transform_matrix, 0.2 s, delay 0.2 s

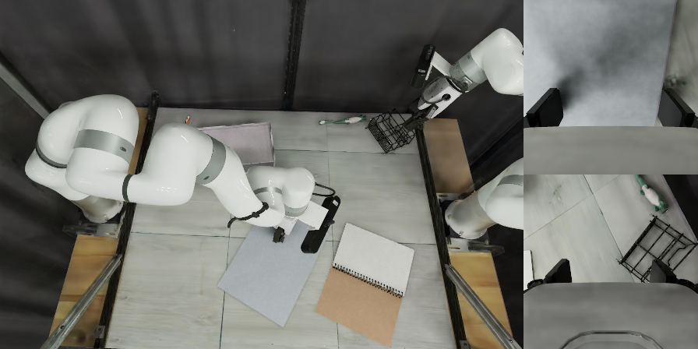R 246 -353 181, -9 41 -91, 87 -41 -27, 89. L -37 -13 2, -5 2 -100, 89 -45 -5, 89. Camera -344 56 984, 44 1 -90, 4 -100 1
right matrix: 0.481 0.872 -0.087 0.246 0.816 -0.410 0.408 -0.353 0.320 -0.267 -0.909 0.181; gripper: 0.089
left matrix: 0.448 0.893 -0.048 -0.037 0.894 -0.447 0.024 -0.013 0.000 -0.053 -0.999 0.002; gripper: 0.089

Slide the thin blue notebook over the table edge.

right matrix: 0.482 0.872 -0.085 0.246 0.815 -0.411 0.409 -0.353 0.321 -0.267 -0.909 0.181
left matrix: 0.432 0.900 -0.054 -0.065 0.902 -0.431 0.019 0.002 -0.006 -0.057 -0.998 0.002
